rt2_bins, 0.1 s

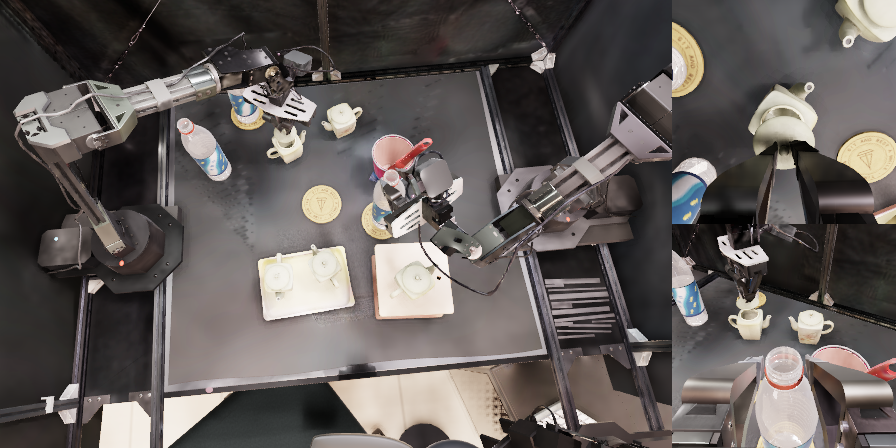R 27 -95 234, 81 45 -38, 48 -87 -2, 33. L 220 109 122, 0 0 -100, -51 -86 0, 8. Camera -273 28 933, 30 -2 -95, -10 -100 -1

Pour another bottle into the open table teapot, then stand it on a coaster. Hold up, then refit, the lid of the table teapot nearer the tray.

0 128 128 128 128 128 128 255 128 128 128 128 128 128 255
